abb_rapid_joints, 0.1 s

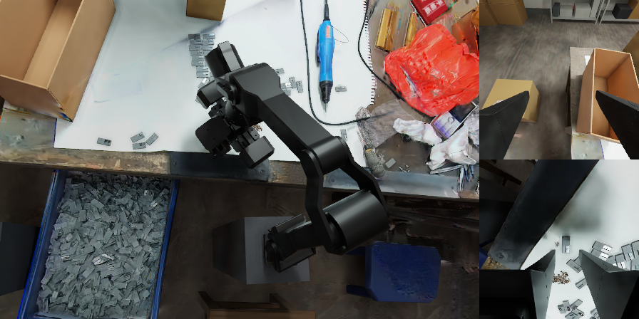R joints 23 94 57 -54 0 -101, 245 -206 43, -2 -1 -100, 82 57 -2, 30. L joints 0 69 74 -44 0 1, 350 307 291, 77 0 -64, -1 -100 -1, 85. Camera 16 -80 803, 22 -18 -96, -3 -98 18
T_ROB_R: MoveAbsJ [23.4,94.1,57.4,-54.5,0.4,-101.3], vmax, fine, tool0;
T_ROB_R: g_MoveTo 30.0;
T_ROB_L: MoveAbsJ [-0.2,69.0,73.7,-44.0,0.0,0.8], vmax, fine, tool0;
T_ROB_L: g_MoveTo 85.4;

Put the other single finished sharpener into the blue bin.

T_ROB_R: MoveAbsJ [23.9,94.1,57.5,-54.6,0.5,-100.6], vmax, fine, tool0;
T_ROB_R: g_MoveTo 29.4;
